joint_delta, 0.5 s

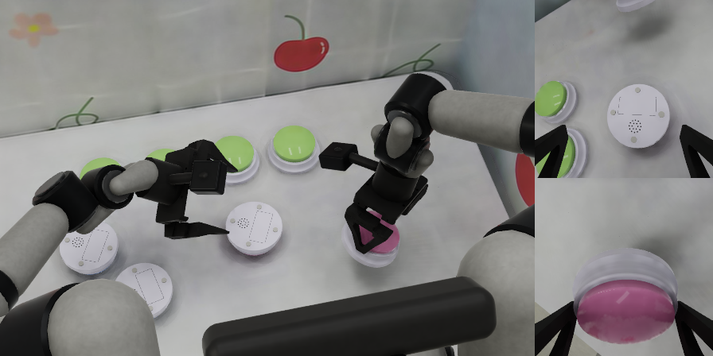R joints -60 49 -76 -96 64 63 -18, 352 -185 108, -16 19 -97, 65 -71 -25, 78. L joints -29 44 -46 -94 1 -16 -55, 434 21 129, -4 -78 -63, -89 31 -33, 90. Camera -176 86 1109, 54 -11 -83, -21 -98 0

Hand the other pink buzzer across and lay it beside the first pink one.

R486482540496521484425459 L547519537524573416508501
